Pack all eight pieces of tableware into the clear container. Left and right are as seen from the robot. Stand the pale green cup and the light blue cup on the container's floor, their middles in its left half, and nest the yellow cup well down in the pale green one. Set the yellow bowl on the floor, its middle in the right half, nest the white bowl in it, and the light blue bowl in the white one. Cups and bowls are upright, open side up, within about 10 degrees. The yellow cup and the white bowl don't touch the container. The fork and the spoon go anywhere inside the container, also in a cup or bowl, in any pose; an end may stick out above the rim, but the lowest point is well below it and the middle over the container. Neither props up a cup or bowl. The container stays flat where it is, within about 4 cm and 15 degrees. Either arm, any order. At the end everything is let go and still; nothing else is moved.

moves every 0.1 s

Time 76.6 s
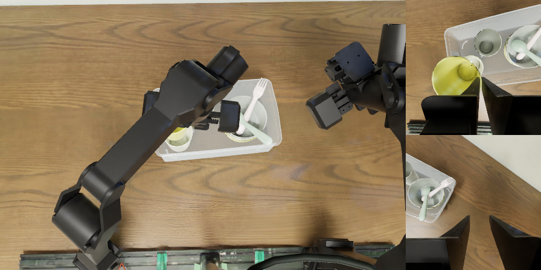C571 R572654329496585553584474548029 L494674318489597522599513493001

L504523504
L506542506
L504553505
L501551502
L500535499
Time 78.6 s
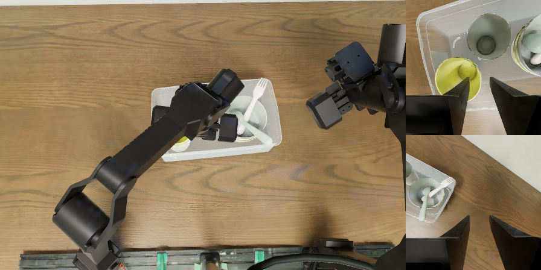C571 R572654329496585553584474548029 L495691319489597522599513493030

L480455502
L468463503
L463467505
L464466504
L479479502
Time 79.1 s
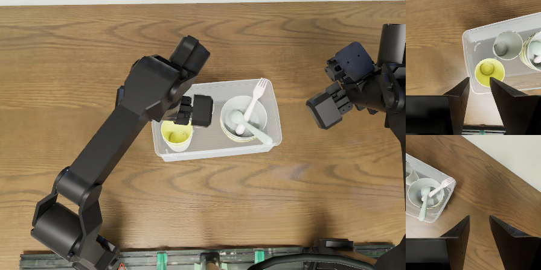C571 R572654329496585553584474548029 L480673321489597522599512493030

L493492500
hold
hold
hold
hold
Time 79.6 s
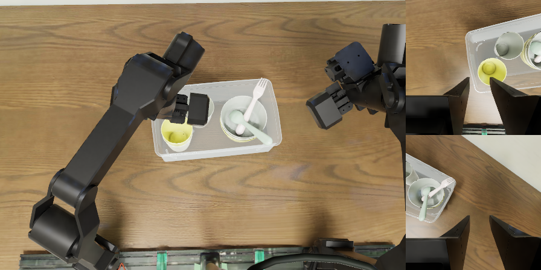C571 R572654329496585553584474548029 L479672321489597522599512493030

hold
hold
hold
hold
hold
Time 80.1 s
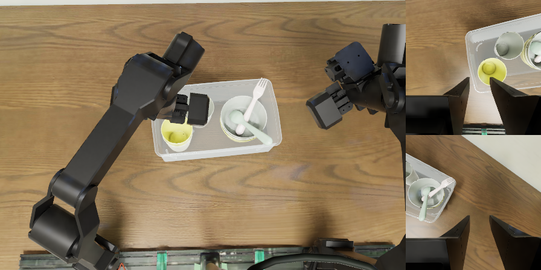C571 R572654329496585553584474548029 L479672321490597522599512493030

hold
hold
hold
hold
hold
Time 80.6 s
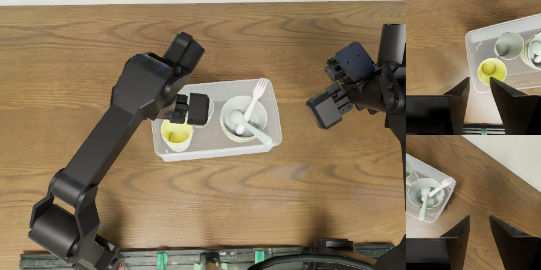C571 R572654329496585553584474548029 L479672321490597522599512493030

done
